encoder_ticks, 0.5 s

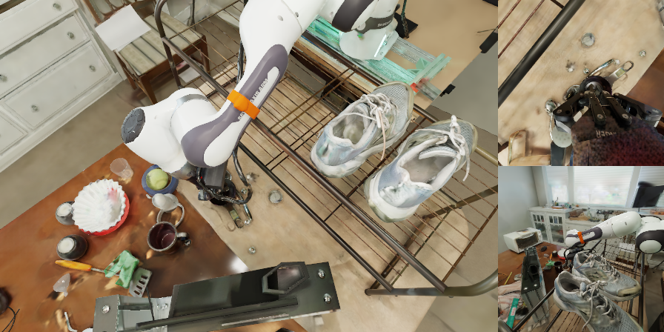R joints 8 74 -15 -47 28 100 42, 696 79 68, -32 24 -92, 76 64 -10, 13. Camera 833 361 790, -30 -35 -89, -75 66 -1
2143,2890,1879,1512,2370,3186,2530,13

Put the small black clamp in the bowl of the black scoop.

2135,2923,1890,1540,2369,3198,2523,0
